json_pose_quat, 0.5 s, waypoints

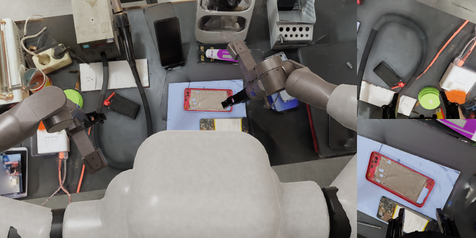R 319 -167 61, -2 26 -96, 28 -93 -26, 55. L 259 250 165, 0 -6 -100, -41 91 -5, 70. Camera 31 24 1348, 19 -2 -98, -8 -100 0
{"right": {"position": [0.319, -0.167, 0.061], "rotation": [0.133, -0.981, -0.139, -0.011], "gripper": 0.055}, "left": {"position": [0.259, 0.250, 0.165], "rotation": [0.004, 0.208, -0.978, 0.028], "gripper": 0.070}}

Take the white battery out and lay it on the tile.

{"right": {"position": [0.280, -0.154, 0.058], "rotation": [0.063, -0.884, -0.463, -0.003], "gripper": 0.065}, "left": {"rotation": [0.004, 0.210, -0.977, 0.027]}}
